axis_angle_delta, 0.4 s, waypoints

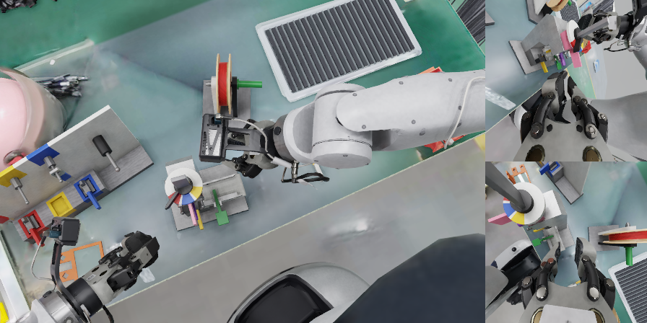R 395 -101 188, 45 48 -75, 74 -67 2, 28. L 347 96 201, 8 -92 -39, -46 -38 80, 0. Camera 224 2 891, 20 -16 -97, -62 -78 0

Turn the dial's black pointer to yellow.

right position: -3.8 -5.9 -7.9; rotation: -0.32 0.20 -0.93 19.5; gripper: 2.8
left position: 3.9 0.2 1.8; rotation: 0.53 -0.64 -0.55 34.9
